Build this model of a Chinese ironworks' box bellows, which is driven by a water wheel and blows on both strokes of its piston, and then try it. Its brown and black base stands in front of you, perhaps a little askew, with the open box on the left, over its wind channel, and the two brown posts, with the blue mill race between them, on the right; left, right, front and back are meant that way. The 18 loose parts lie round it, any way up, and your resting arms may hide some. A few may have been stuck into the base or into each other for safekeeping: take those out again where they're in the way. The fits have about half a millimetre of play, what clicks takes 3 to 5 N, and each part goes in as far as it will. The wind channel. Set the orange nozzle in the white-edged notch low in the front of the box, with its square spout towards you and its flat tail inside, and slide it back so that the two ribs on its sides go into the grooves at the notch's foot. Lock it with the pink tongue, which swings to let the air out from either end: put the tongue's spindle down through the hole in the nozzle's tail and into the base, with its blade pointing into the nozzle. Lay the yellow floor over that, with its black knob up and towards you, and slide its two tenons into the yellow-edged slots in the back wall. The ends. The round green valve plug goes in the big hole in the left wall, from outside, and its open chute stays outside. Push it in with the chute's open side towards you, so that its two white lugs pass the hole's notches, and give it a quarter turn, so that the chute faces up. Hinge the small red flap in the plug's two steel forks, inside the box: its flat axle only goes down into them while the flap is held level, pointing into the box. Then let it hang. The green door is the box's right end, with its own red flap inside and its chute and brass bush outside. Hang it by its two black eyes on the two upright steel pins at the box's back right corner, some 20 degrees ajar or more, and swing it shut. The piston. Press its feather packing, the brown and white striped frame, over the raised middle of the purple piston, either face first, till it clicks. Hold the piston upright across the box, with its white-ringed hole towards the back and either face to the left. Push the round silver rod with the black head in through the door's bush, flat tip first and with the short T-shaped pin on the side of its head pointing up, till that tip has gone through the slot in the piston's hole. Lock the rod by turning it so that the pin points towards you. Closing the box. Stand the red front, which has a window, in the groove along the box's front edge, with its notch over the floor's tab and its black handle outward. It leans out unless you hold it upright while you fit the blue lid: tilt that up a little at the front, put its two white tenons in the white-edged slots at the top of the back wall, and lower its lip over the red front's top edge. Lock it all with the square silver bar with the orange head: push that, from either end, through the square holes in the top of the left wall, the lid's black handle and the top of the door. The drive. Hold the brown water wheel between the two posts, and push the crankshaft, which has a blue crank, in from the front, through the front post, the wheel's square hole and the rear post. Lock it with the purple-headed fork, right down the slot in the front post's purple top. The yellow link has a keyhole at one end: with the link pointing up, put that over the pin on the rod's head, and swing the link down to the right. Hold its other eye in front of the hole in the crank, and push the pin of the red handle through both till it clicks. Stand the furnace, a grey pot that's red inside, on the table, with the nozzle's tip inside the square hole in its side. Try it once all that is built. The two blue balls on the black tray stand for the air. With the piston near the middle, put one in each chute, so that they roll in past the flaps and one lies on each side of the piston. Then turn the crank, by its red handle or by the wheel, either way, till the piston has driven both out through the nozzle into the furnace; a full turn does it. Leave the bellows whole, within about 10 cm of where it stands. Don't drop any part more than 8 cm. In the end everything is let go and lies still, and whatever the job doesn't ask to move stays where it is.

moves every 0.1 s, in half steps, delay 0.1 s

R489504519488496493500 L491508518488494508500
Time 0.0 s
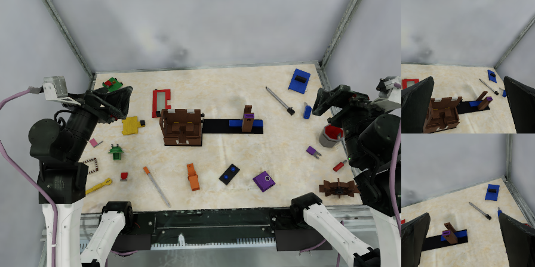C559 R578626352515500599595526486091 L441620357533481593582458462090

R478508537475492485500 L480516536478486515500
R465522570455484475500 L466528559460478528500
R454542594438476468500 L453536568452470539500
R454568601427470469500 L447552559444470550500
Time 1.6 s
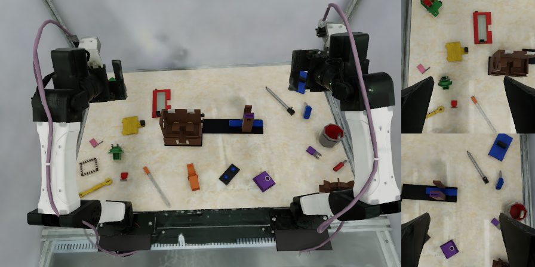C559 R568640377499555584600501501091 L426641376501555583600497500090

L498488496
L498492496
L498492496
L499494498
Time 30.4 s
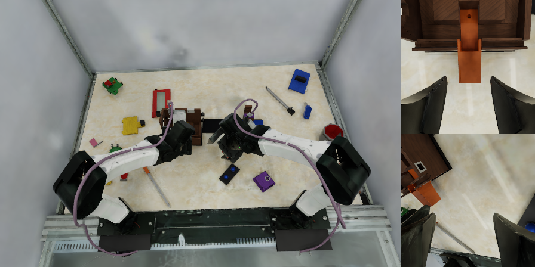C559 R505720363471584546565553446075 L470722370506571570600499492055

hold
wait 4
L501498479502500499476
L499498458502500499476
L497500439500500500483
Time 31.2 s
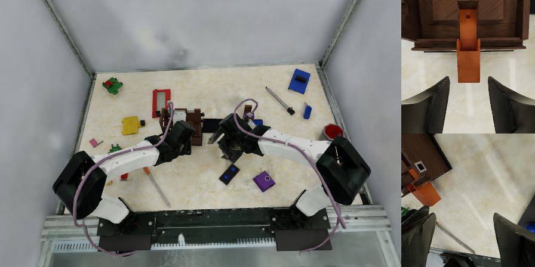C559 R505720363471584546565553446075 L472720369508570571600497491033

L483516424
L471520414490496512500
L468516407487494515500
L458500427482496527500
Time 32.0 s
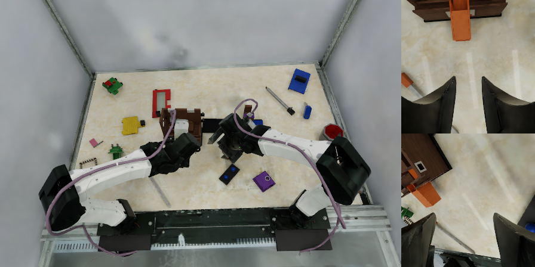C559 R505720363471584546565553446075 L470708357502574567599507489032

L359484553432530580500
L346496553421540570500
L345500551415548557500
L344512545414552538500
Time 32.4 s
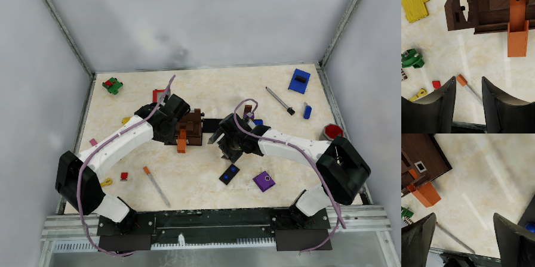C559 R505720363471584546565553446075 L449702372480586547592533479032

L347518542416554523500
L349528534422556509500
L354534529428556498500
L355544522436554487500
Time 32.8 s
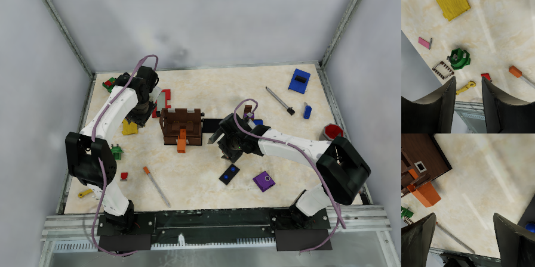C559 R505720363471584546565553446075 L424701384477595522584531455032

L357552517443552479500
L359564507452550475500
L365572502458548469500
L388576495469544468500
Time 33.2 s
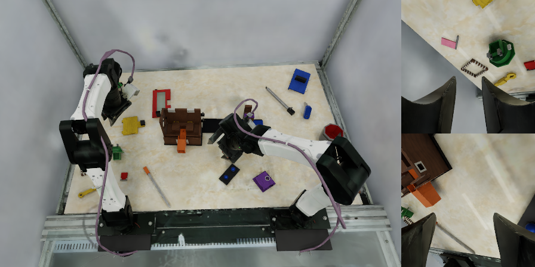C559 R505720363471584546565553446075 L397707389484599506577516438032

L410578493475538468500
L445586487481532471500
L465592493488526475500
L490596494492520479500
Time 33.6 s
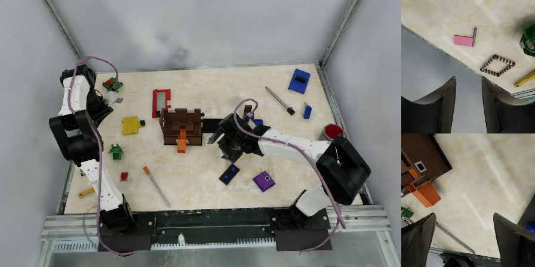C559 R505720363471584546565553446075 L383715389492600500570506428032

L504602489491514482500
L512590488491510482500
L511574490492506484500
L510556488493504486500
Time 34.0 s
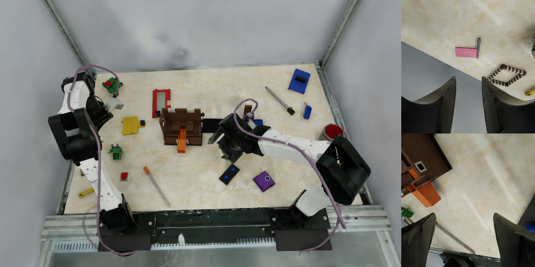C559 R505720363471584546565553446075 L382723389494600501566505425032

L510546484493502486500
L512544479490502485500
L513542476488502484500
L513540476488500484500
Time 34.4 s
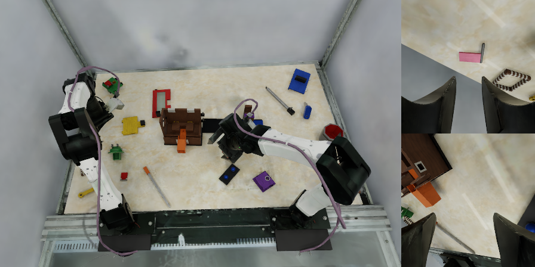C559 R505720363471584546565553446075 L382724390494600502565506424032

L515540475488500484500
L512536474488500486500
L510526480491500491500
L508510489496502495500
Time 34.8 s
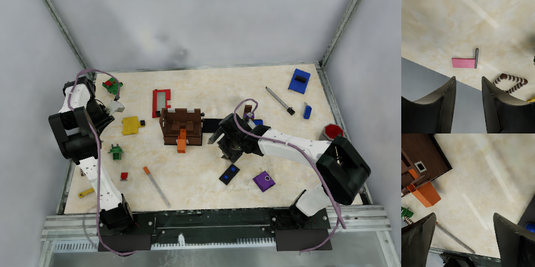C559 R505720363471584546565553446075 L383729387500600498565498424032

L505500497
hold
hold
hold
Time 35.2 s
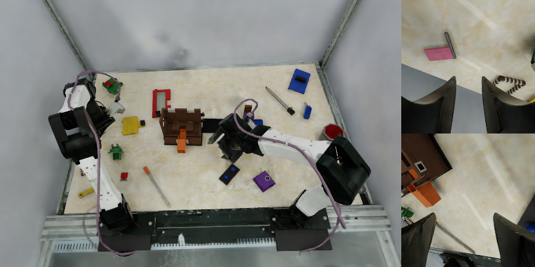C559 R505720363471584546565553446075 L383729387501600498565498424032

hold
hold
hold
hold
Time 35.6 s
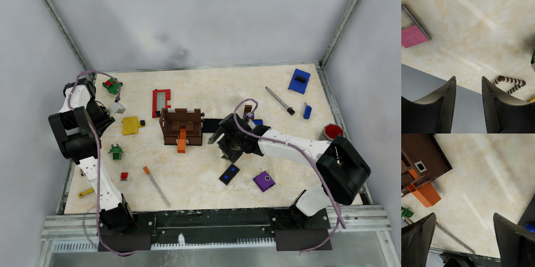C559 R505720363471584546565553446075 L383729387501600498565498424032

hold
L508516489505484497500
L519534480510470493500
L523532482523448482500
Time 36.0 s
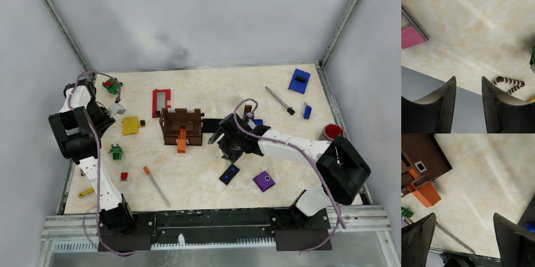C559 R505720363471584546565553446075 L385734384503600494567494426032

L517506507538432477500
L496460551556422473500
L482432578566418470500
L473400609574432470500
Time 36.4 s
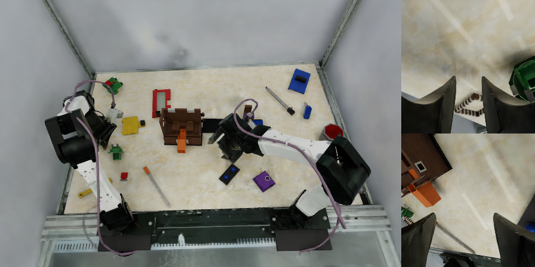C559 R505720363471584546565553446075 L386735382514599509587493451032

L470376626578446473500
L470368635576470483500
L467358643575488494500
L475386630565508506500
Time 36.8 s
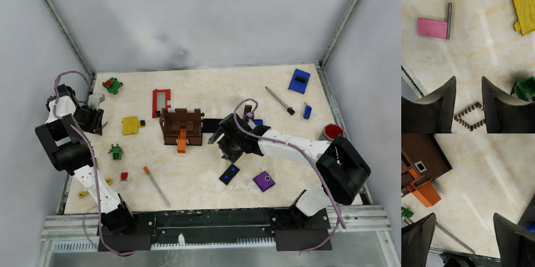C559 R505720363471584546565553446075 L382724395518590539595495468032

L481412612554522514500
L490476565530528507500
L496528529510532502500
L501556515501526497500
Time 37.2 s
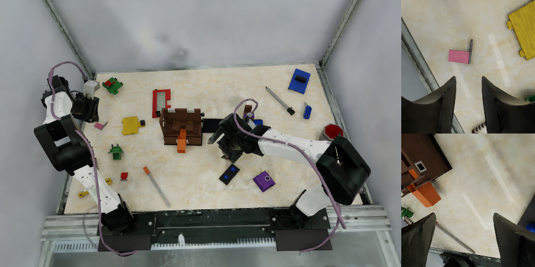C559 R505720363471584546565553446075 L381720403520585549591502459032

L506566513497520495500
L504542513500512496500
L504522513505508496500
L503508516507506496500
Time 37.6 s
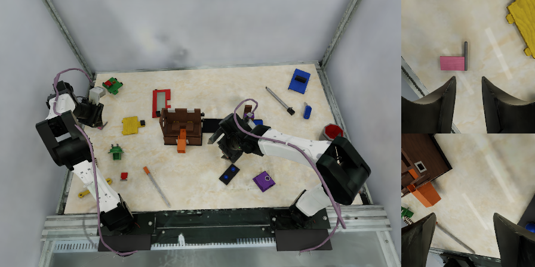C559 R505720363471584546565553446075 L382729403525587543588498453032

L503502516507504496500
L502502517507504496500
L501502515507502496500
L501502515507502496500
L501500515508502498500
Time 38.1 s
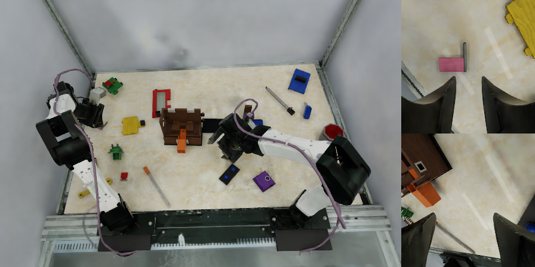C559 R505720363471584546565553446075 L382729403526587543588497452032

L499500516506502499500
L497500512506502499500
L497500508
L496498506
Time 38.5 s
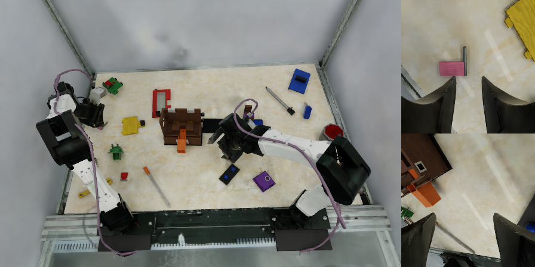C559 R505720363471584546565553446075 L382730404528585544587497451032

L497496504
L496496502
L497496499
hold
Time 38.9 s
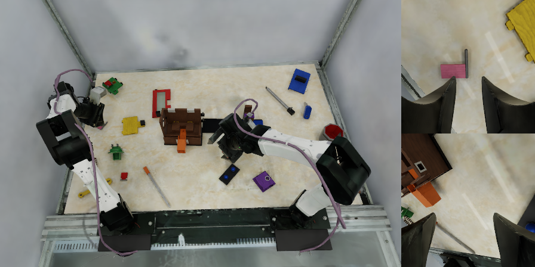C559 R505720363471584546565553446075 L382730405528585545587498451032

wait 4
L501510506499498498488
L503522516500496496488
L502522517500496496491
L506528522
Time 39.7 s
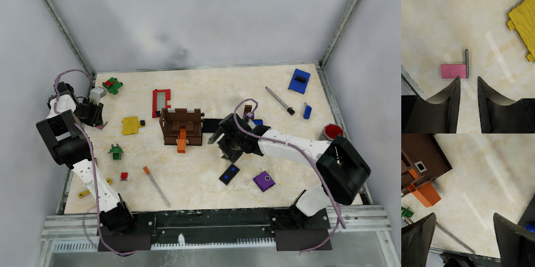C559 R505720363471584546565553446075 L382732405528585545587497451020

L507522523
L509518527504496498500
L508514525
L509514522
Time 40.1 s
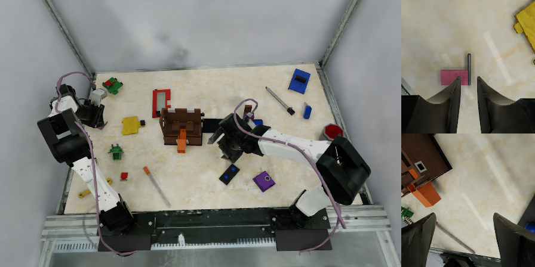C559 R505720363471584546565553446075 L381735407528585545588496453020

L512514521
L514514520
L516514519
L516514519
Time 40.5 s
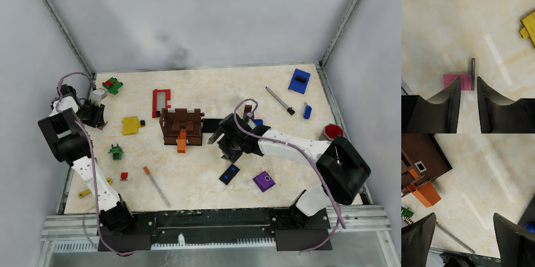C559 R505720363471584546565553446075 L381737408528584546588497453020

L515514517
L514512515
L514510515
L515510513
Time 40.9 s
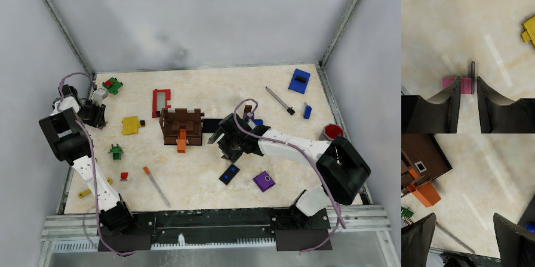C559 R505720363471584546565553446075 L382737409527584547588497453020

L514512511
L514510511
L513510509
L512510507
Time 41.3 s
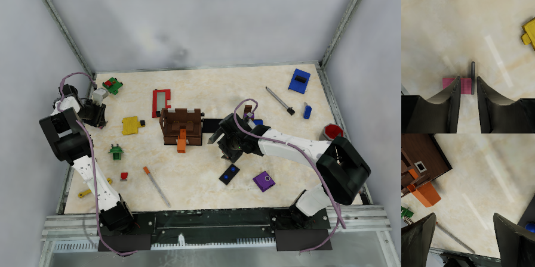C559 R505720363471584546565553446075 L382737410527584547588497453020

L511510504
L506510499
L505510496
L501510493
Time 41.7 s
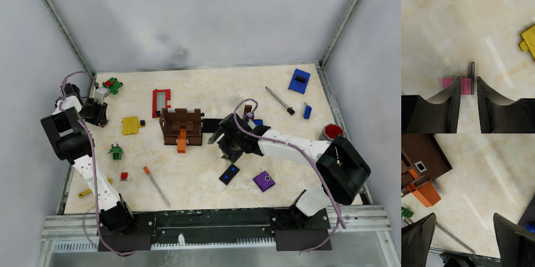C559 R505720363471584546565553446075 L383737411528583548588497453020

L501510493
L501510493
L501510493
L501508493
L501508493
L502508495
L501508493
L501506493496500497490
L503504492496500497490
L503504492496500497490
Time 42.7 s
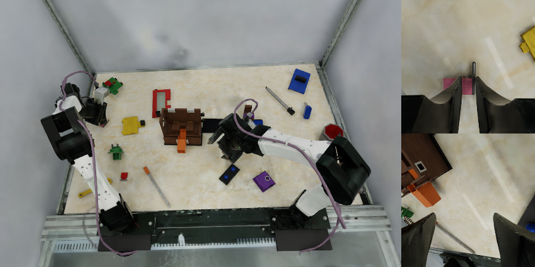C559 R505720363471584546565553446075 L383737412528583548588497453010

L501506488
L501506488
L501506488
L501506488
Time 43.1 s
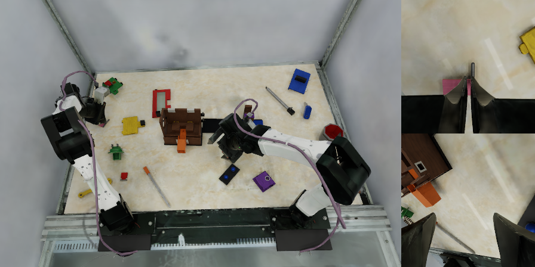C559 R505720363471584546565553446075 L383737412528583548588497453004

L501506488
L501506488496500500496
L501506488
L501504488
L501504488
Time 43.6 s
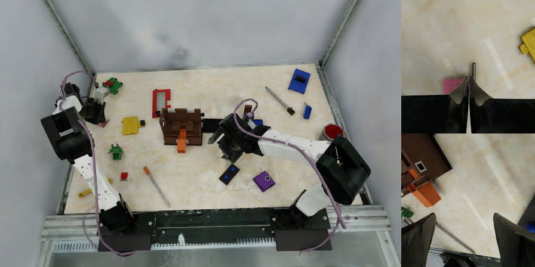C559 R505720363471584546565553446075 L383737412528583548588497453000

L500504491
L500504491
L500504491
L500504491
L500504491
L500504491
L500504491
L500504491
L500504491
L501504493
L501504493
L501504493
L500504491
L500504491
L500504491497500499531
L501504493497500499531
L499504494498500501526
L493504499
L492504502
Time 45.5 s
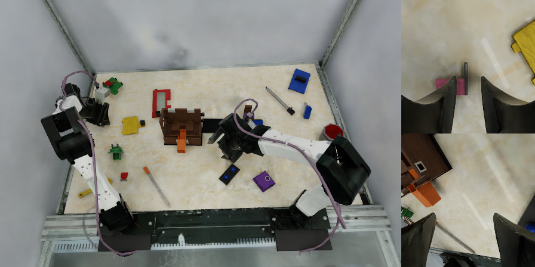C559 R505720363471584546565553446075 L385737411531583547588494453030

L492504502
L492504502
L485488492
L480470481
L475454472
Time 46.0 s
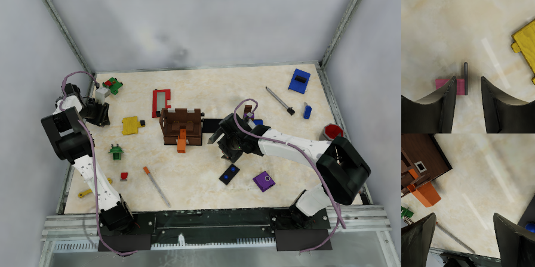C559 R505720363471584546565553446075 L385737410531583547587495452031

L470440466
L471442476502496504500
L474442497510498506500
L479444517515500508500
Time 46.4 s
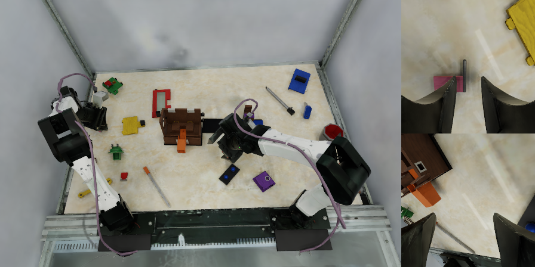C559 R505720363471584546565553446075 L384737402532586539588488454031

L479442526520500510500
L476442529520500510500
L477442531520500510500
L478444533520500510500
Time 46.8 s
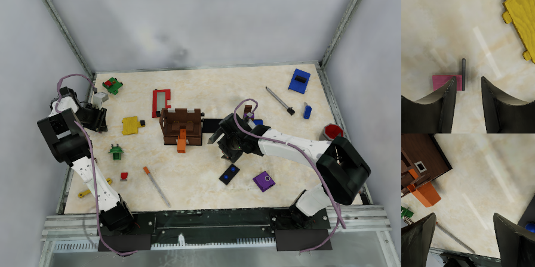C559 R505720363471584546565553446075 L384736401532587538588488454031

L479448535520500510500
L483458533518500509500
L485474529514500506500
L489488523511500504500
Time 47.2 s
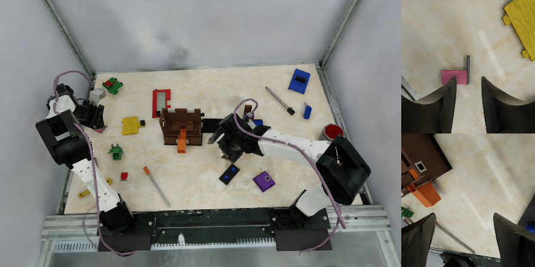C559 R505720363471584546565553446075 L382730404529585544588494453031

L494498514
L497502508
L500502504
L503504501
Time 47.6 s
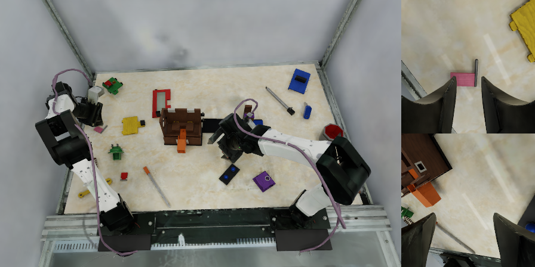C559 R505720363471584546565553446075 L381729406528584547588497453031

L504504498
L504506498
L504506498
L504506498
L504506498
L504506498
L504506498
L524518486493504495500
L546528475488508490500
L558534460483512488500
L568538444479514488500
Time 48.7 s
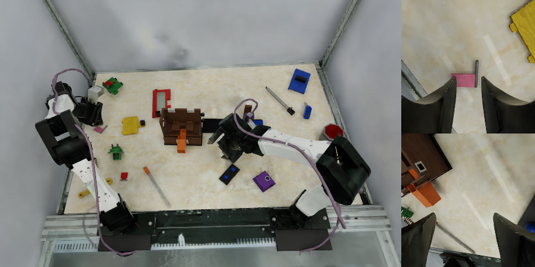C559 R505720363471584546565553446075 L383731404530584545588494452031

L546516449483510493500
L517488458489506496500
L485460474499500503500
L465446484505496506500
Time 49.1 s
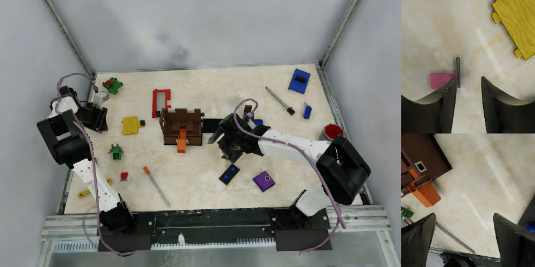C559 R505720363471584546565553446075 L386733400533586539586490450031

L468454493508496507500
L479468503507498505500
L498486505
L506494508
